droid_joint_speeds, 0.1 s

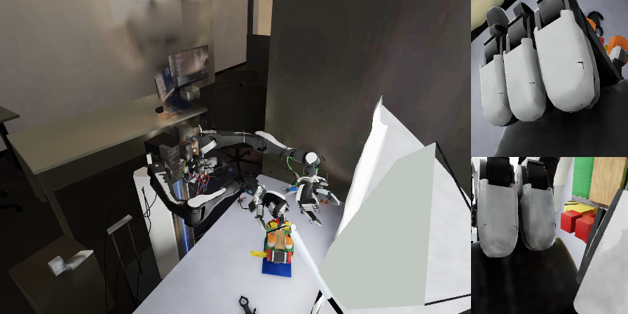R joints -7 -98 57 99 75 136, 482 -38 248, 32 -57 -76, -88 -48 -1, 45, tips 32 110 77, 35 39 81, 22 77 10, 38 76 -3, 52 74 -17. L joints -3 -83 121 130 -76 66, 661 108 301, 86 -2 -51, -32 -80 -51, 90, tips 27 -127 77, 28 -10 81, 21 -71 12, 35 -70 -1, 51 -70 -13. Camera 782 -809 1092, -45 72 -53, 85 53 0

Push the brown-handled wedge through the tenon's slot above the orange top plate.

[-0.02, 0.00, 0.01, -0.01, -0.01, 0.01, 0.46, 0.000, 0.000, 0.000, 0.000, 0.000, 0.000, 0.000, 0.000, 0.000, 0.000, 0.000, 0.000, 0.000, 0.000, 0.000, 0.00, 0.00, 0.00, 0.00, 0.00, 0.00, 0.00, 0.000, 0.000, 0.000, 0.000, 0.000, 0.000, 0.000, 0.000, 0.000, 0.000, 0.000, 0.000, 0.000, 0.000, 0.000]
